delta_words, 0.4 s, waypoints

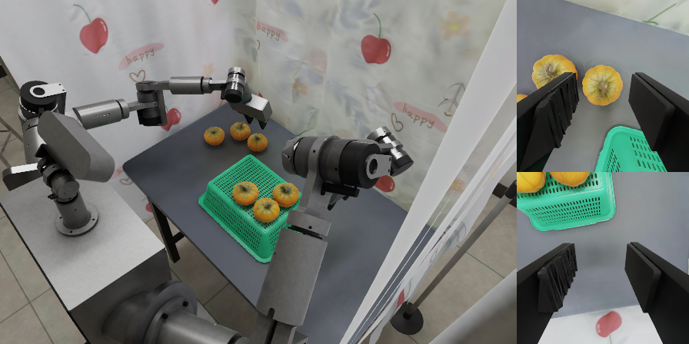R 213 829 607, -11 98 18, 82 -1 58, 47. L -6 927 1030, 20 93 32, 86 0 -52, 47. Camera 1065, 0 76 65, 100 0 0

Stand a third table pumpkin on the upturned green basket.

R tipaway 0 close 1 L down 10 near 2 tipaway 0 close 9
